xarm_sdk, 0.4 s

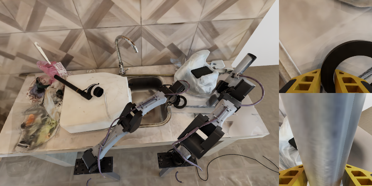R 316 -524 242, 81 -35 -48, -48 -86 -17, 42. L 373 -288 24, 34 -38 -86, -54 -83 16, 16. Camera -139 -37 908, 55 -1 -83, -7 -100 -3
right.set_servo_cartesian([315.7, -523.6, 241.6, -160.0, -59.5, -46.4])
right.set_gripper_position(376)
left.set_servo_cartesian([372.6, -288.4, 24.4, 169.7, -29.0, -28.0])
left.set_gripper_position(146)

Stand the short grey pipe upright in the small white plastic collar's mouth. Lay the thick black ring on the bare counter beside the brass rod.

right.set_servo_cartesian([315.7, -523.5, 241.6, -160.0, -59.6, -46.3])
right.set_gripper_position(0)
left.set_servo_cartesian([372.3, -287.3, 22.2, 170.3, -28.6, -28.2])
left.set_gripper_position(376)
